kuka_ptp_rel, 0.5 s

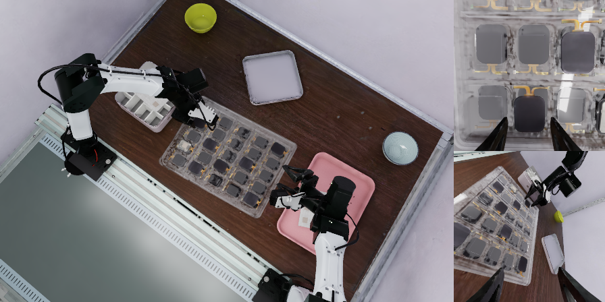R joints 16 75 39 -8 -54 -95, 257 -184 153, 16 89 -42, 62 24 75, 64. L joints -32 106 64 -34 15 49, 287 166 21, 4 -34 -94, -99 -12 0, 50. Camera -17 -179 1175, 23 16 -96, 58 -81 0

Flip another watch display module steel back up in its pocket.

L: PTP_REL {A1 0.14, A2 -0.13, A3 0.00, A4 0.09, A5 0.40, A6 0.12}
L: GRIP(25.9)
